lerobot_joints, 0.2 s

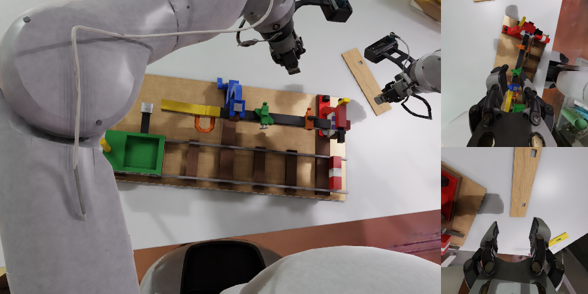R joints -35 -43 37 -78 -38 -6 80, 482 -347 86, 15 -7 -99, 51 -85 13, 68. L joints -21 -78 29 -65 -25 -37 -46, 467 -37 255, -12 -50 -86, -96 -18 23, 22. Camera 155 195 868, 23 -14 -96, -3 -99 14
{"right_j1.pos": -35.2, "right_j2.pos": -43.4, "right_j3.pos": 37.0, "right_j4.pos": -78.4, "right_j5.pos": -38.3, "right_j6.pos": -6.2, "right_j7.pos": 80.2, "right_grip.pos": 56, "left_j1.pos": -20.9, "left_j2.pos": -77.6, "left_j3.pos": 29.5, "left_j4.pos": -65.4, "left_j5.pos": -25.3, "left_j6.pos": -36.7, "left_j7.pos": -45.7, "left_grip.pos": 18}

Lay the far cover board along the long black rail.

{"right_j1.pos": -25.5, "right_j2.pos": -52.9, "right_j3.pos": 31.9, "right_j4.pos": -54.4, "right_j5.pos": -32.2, "right_j6.pos": -12.4, "right_j7.pos": 80.2, "right_grip.pos": 57, "left_j1.pos": -20.9, "left_j2.pos": -77.6, "left_j3.pos": 29.5, "left_j4.pos": -65.4, "left_j5.pos": -25.3, "left_j6.pos": -36.7, "left_j7.pos": -45.7, "left_grip.pos": 17}
